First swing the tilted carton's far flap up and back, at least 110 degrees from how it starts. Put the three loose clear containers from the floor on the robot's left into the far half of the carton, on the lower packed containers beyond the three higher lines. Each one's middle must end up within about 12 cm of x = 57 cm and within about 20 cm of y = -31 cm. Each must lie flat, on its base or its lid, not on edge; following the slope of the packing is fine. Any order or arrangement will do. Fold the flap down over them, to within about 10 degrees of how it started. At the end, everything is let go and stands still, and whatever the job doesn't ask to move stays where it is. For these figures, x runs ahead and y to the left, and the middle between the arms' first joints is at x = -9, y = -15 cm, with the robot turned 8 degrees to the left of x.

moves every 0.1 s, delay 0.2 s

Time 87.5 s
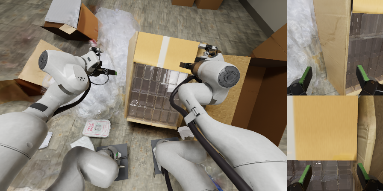C564 R577618364508566575599502487091e563572202 L451636356542577548590471467090e430566209

R506502497498502497500
R506502497498502497500
R505501497498502498500
R503501498
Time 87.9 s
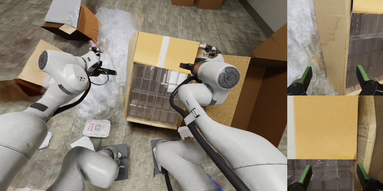C564 R577619364509566575599502487091e562573201 L451636356542577548590471467090e430566209

hold
hold
hold
hold
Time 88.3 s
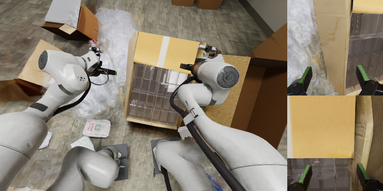C564 R578619363511567574599500486091e560573201 L451636356542577548590471467090e430566209

hold
hold
hold
hold
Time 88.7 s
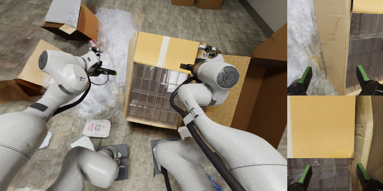C564 R578619363511567574599500486091e560573201 L451636356542577548590471467090e430566209

hold
hold
hold
hold
